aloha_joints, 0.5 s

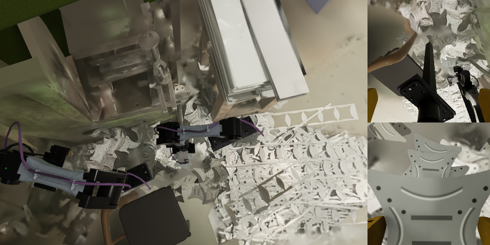R joints 66 204 89 24 -12 -92, 53 -39 234, -20 8 -98, 37 93 0, 83. L joints 52 76 71 -85 0 0, 125 407 879, -1 0 -100, 78 -62 0, 93. Camera -72 17 1759, 19 -8 -98, -41 -91 0
[0.903, 1.322, 1.232, -1.491, -0.002, 0.000, 1.00, 1.156, 3.557, 1.561, 0.425, -0.215, -1.606, 0.90]

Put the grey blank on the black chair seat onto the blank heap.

[0.903, 1.322, 1.232, -1.491, -0.002, 0.000, 1.00, 1.153, 3.539, 1.563, 0.434, -0.236, -1.609, 0.70]
